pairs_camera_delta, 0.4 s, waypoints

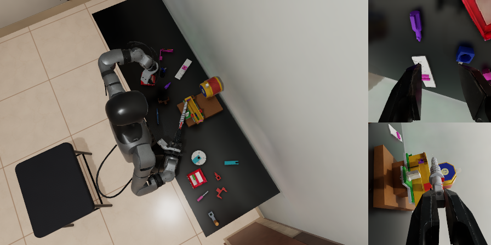R -25 41 1168, 24 -95 21, 18 -17 -97, 10. L -129 -267 1291, 32 16 93, -72 -60 35, 40. Camera 1257, 0 -28 -96

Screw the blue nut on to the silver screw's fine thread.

R: position x=-1 y=+0 z=+1 rotation rx=-1.8 ry=+10.4 rz=-6.7 grip=-10 | L: position x=-11 y=-30 z=+39 rotation rx=+12.6 ry=+2.3 rz=+1.9
